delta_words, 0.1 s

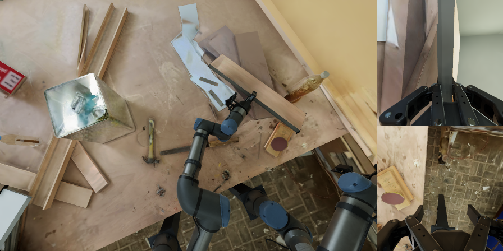R 734 829 -113, 1 100 0, 51 0 -86, 88. L 377 901 352, 59 35 72, 22 -94 28, 20. Camera 1083, 0 98 18, 100 0 0

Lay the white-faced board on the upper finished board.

R right 0 tipaway 0 L right 1 down 19 tipaway 0 close 20
